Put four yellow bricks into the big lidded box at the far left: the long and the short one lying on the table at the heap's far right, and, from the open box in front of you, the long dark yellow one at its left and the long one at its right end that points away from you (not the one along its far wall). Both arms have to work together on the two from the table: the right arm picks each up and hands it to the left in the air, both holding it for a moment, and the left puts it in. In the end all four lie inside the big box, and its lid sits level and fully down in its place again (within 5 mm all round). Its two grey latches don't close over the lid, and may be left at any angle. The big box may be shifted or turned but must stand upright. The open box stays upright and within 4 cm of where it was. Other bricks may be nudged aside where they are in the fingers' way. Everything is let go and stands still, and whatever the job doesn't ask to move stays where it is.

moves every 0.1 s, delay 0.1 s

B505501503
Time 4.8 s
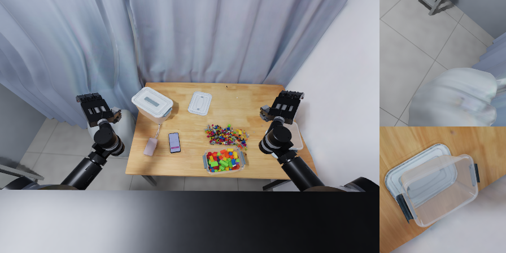C560 R621692378483561578598505517117e621651258 L381694377519562576598494480122e381651259 E500560

B510503508
B514504511
B518506513
B520507516
B521508517
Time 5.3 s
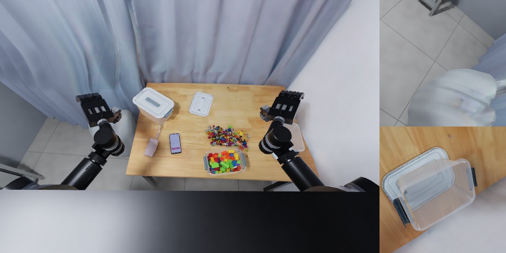C560 R620692379483561578598505517117e620651259 L380694377519562576598494481122e381651259 E500560

B521508518
B521508518
B521508518
B521508518
B522507518
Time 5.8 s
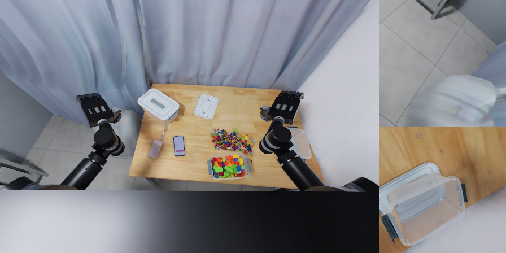C560 R616694381481561577598505520117e620653260 L376696372516562577598494484122e381653254 E500560

B522507518
B522507518
B522508518
B521508518
B521508518
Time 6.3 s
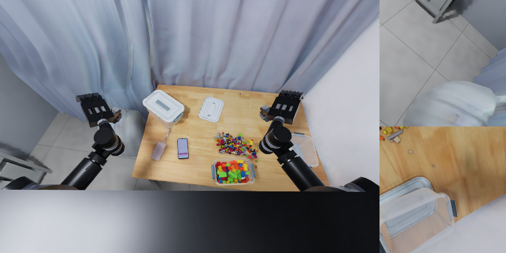C560 R621690379483561578598505517117e621649259 L380692376518562576598494481122e382649258 E500560

B521508518
B521507518
B521507518
B521507518
B521508518
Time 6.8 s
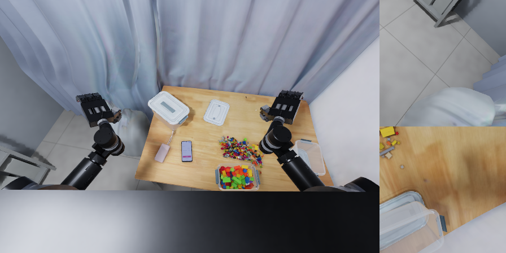C560 R617693380483561578598505517117e617652260 L377695377519562576598494481122e378652259 E500560

B522508518
B522508518
B522508518
B522507518
B521507518
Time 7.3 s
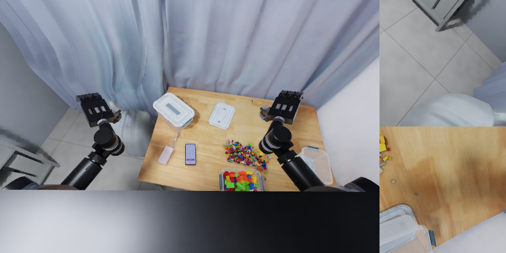C560 R620691382484561578598505517117e620650261 L380693381519562576598494480122e380650263 E500560

B521507518
B521507518
B521507518
B522508518
B522508518
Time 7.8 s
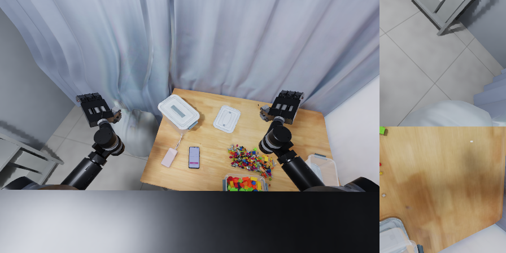C560 R617690379484561578598505516117e616649258 L376692378519562576598494480122e377649260 E500560

B522508518
B522508518
B521507518
B521507518
B521507518
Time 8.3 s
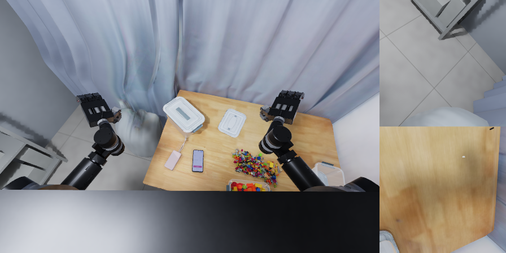C560 R619693382483561578598505518117e620652262 L379695378518562576598494482122e381652260 E500560

B521507518
B522507518
B522507518
B522507518
B522507518
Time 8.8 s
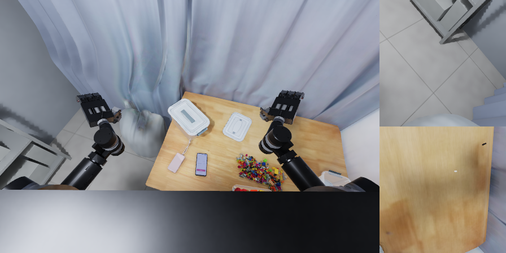C560 R621691374483561578598505518117e622649254 L381692370518562576598494482122e383650252 E500560

B521507518
B521507518
B521507518
B521507519
B522507519
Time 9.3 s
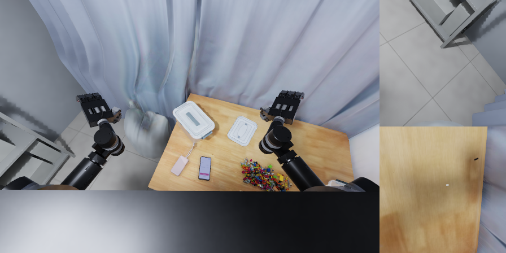C560 R622689378484561578598505516117e621647258 L382690377519562576598494480122e382648259 E500560

B522508518
B522508518
B522508518
B521507518
B517505514
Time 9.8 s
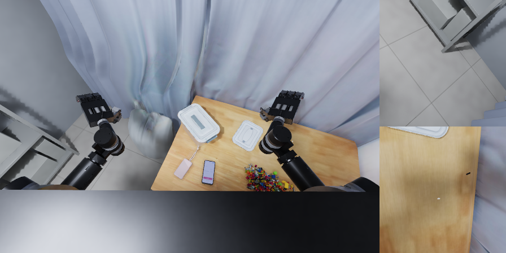C560 R622692374483561578598505517117e623651254 L382693371518562576598494481122e383651253 E500560

B512503510
B507502507
hold
hold
hold
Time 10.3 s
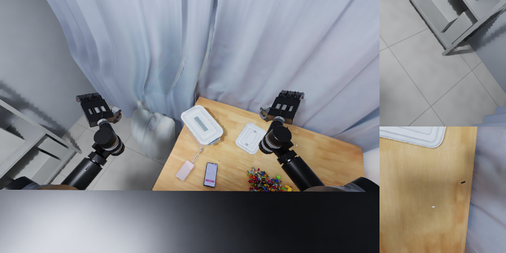C560 R624691380483561578598505518117e624649261 L384692377518562576598494481122e385650258 E500560

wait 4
R498503500493501500500 L515497497498503499495
R497506499485501500500 L529493494497506499495
R493507500479500501500 L543489492496509497500
R491508500475500501500 L553487490494511497500
R487505501474498503500 L557486489494512497500
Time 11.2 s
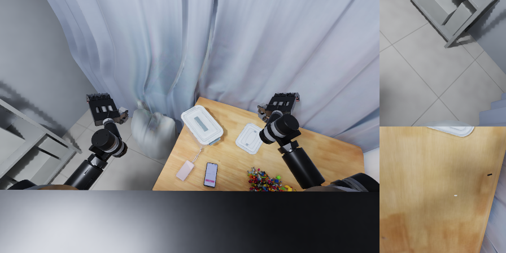C560 R622694379484580558598508515117e621647267 L398689374528566570595491471117e388651256 E500560

R485504501473496504500 L560486489494513496500
R482501503475492505500 L560486488494512496500
R479498504476489507500 L559485488494512496500
R478495505478486509500 L560485489494512496500
R476492507481483511500 L560485490494512496500
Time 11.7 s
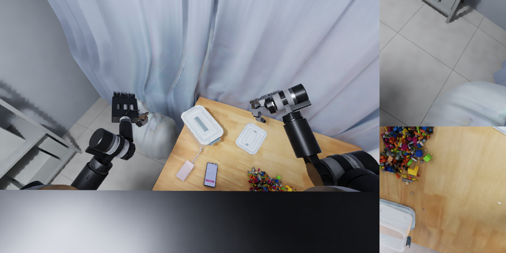C560 R613696379472596507594526523117e615636287 L431681367546572552585481451117e396651256 E500560

R475490509485481513500 L560484490493513496500
R474487511488479514500 L560484489493512496500
R474484513493478515500 L560484489494512496500e513490529
R474482515497478516500 L560484490494513497500e509487536
R475481517502478516500 L557483492495512498500
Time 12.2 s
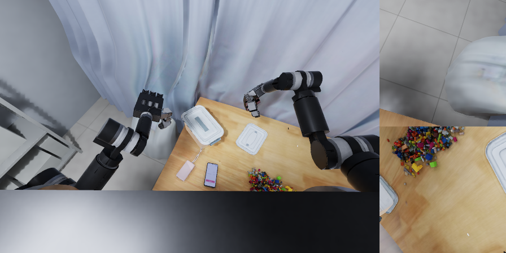C560 R599689384456584468568555550117e617625299 L465673361561574528569467436117e406647266 E500560

R474478519506478517500 L557484491495512497500
R475477520510480517500 L546488492495510497500e511484530
R476475521513482517500 L536490494496507497500e504483532
R479475520515484515500 L517493499499504500500
R481474521517487515500 L503498500
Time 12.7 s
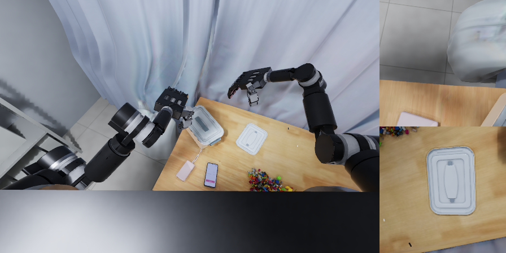C560 R585676396446576462522556580117e619622302 L489667356568573510555459427117e412639280 E500560

R485479517514490513500 Le491493517
R488483513511493510500 Le488490522
R494491506506497505500 L499499502
L500500501
hold
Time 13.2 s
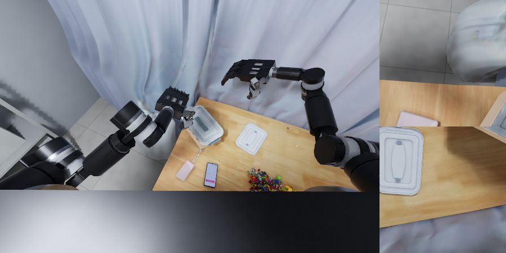C560 R579667403438573470501540592117e619624300 L489666356568573510555459427117e410637285 E500560

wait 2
R500507500e500506501 L500507500e500507500
R500514500e500513501 L500514500e500514500
R500518500e500517501 L500517500e500518500
R500518500e500517501 L500517500e500518500
R500517500e500517501 L500517500e500518500
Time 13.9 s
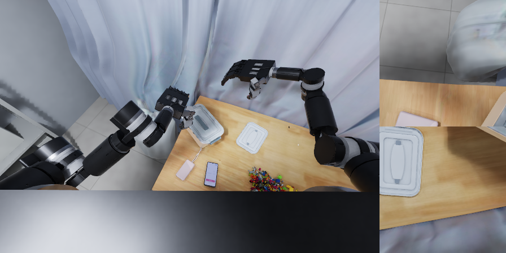C560 R576669405439573469501540592117e617625303 L487668358568573510555459427117e408638287 E500560

R500517500e500517501 L500517500e500518500
R500517500e500517501 L500518500e500518500
R500517500e500517501 L500518500e500518500
R500517500e500517501 L500517500e500517500
R500517500e500517501 L500517500e500517500
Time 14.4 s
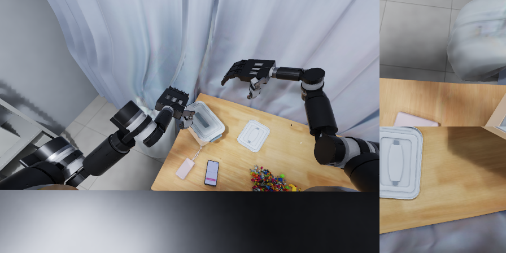C560 R578668401438573471503540592117e616625298 L487668356568573509554459426117e407638287 E500560

R500518500e500517501 L500517500e500518500
R499518500e500517501 L500517500e500518500
R499517500e500517501 L500517500e500517500
R500517500e500516501 L500518499e499517500
R500517500e500517501 L500518499e500518500
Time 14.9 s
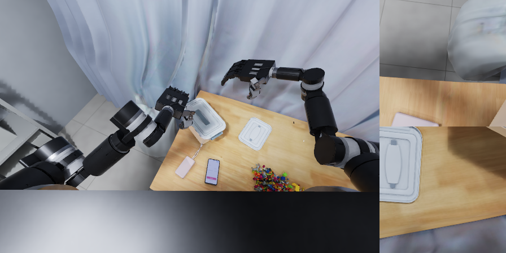C560 R574666401438573470502540592117e614623298 L484665354568573510555459427117e405635284 E500560

R500517500e500517501 L500517500e500518500
R500518500e500517501 L500517500e500518500
R500518500e500517501 L500517500e500518500
R500517500e500517501 L500517500e500518500
R500517500e500517501 L500517500e500517500
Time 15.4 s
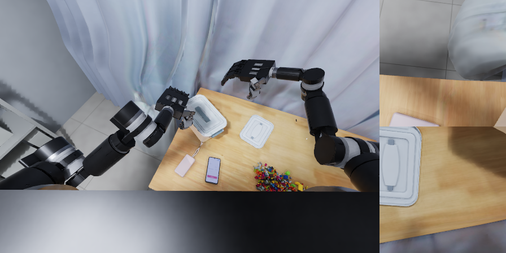C560 R579672403438573470502540592117e619628300 L489671357568573510555459427117e410641286 E500560

R500517500e500517501 L500518500e500517500
R500517500e500517501 L500518500e500518500
R500518500e500517501 L500517500e500518500
R500518500e500517501 L500517500e500517500
R500517500e500517501 L500517500e499517501
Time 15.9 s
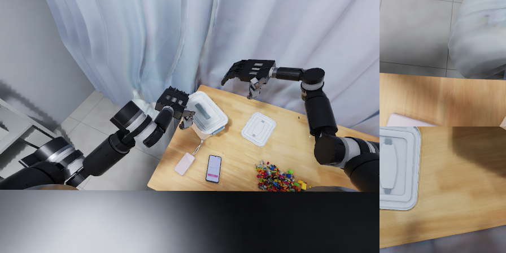C560 R575669399438573470501540592117e615625297 L485667353568573510555459427117e406638282 E500560

R500517500e500517501 L500518500e500518500
R500517500e500517501 L500518501e500518500
R500517500e500517501 L500517500e500518500
R500518500e500517501 L500517500e500518500
R500518500e500517501 L500517500e499517500
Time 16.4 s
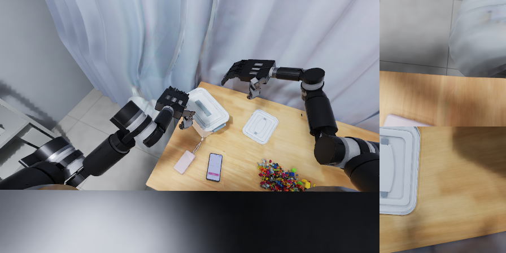C560 R572668404438573470502540592117e611624301 L482667358568573509554459427117e402637288 E500560

R500517500e500516501 L500517500e499517500
R500517500e500517501 L500518500e500518500
R500517500e500517501 L500518500e500518500
R500518500e500517501 L500517500e500518500
R500517500e500517501 L500517500e500518500
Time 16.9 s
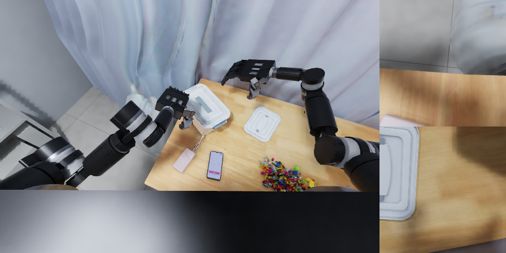C560 R578670405438573470502540592117e618626303 L488668359568573510555459427117e409639288 E500560

R500517500e500517501 L500518500e499518500
R500518500e500517501 L500518500e499518500
R500517500e500517501 L500517500e500518500
R500511500e500511501 L500511500e500512500
R500506500e500505501 L500506500e499505500
